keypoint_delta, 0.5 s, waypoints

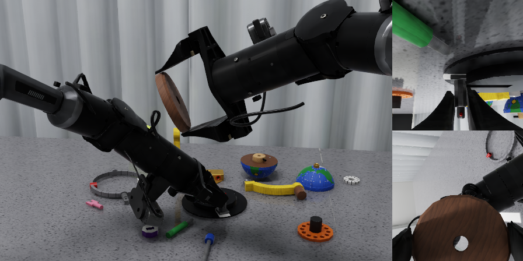R -21 164 620, -75 43 51, 41 90 -15, 85. L 37 360 712, 71 66 26, -34 0 94, 11. Camera 391, 0 32 95, 100 0 0

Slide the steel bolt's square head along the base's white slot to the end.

R500500500516536494484464506 L497499514502502488495502508
